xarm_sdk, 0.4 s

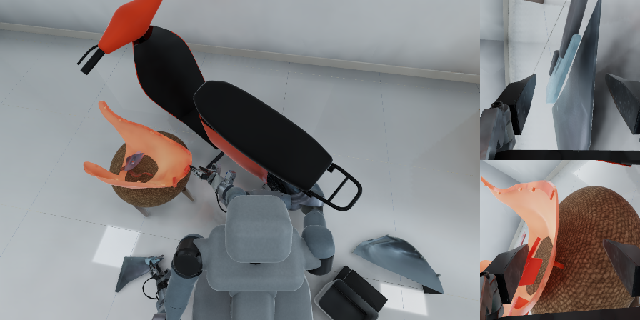R 449 279 473, 65 72 -25, 30 -54 -79, 70. L 29 570 47, 76 54 -35, -20 -32 -93, 63. Camera -104 29 1587, 47 2 -88, 0 -100 -2
right.set_servo_cartesian([448.7, 279.0, 473.3, -107.4, -34.1, -31.9])
right.set_gripper_position(587)
left.set_servo_cartesian([29.3, 569.7, 46.8, -110.7, -7.7, -51.8])
left.set_gripper_position(524)

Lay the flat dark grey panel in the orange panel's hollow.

right.set_servo_cartesian([448.7, 279.0, 473.2, -107.4, -34.2, -31.9])
left.set_servo_cartesian([37.2, 575.3, 44.3, -111.3, -7.6, -51.8])
left.set_gripper_position(184)
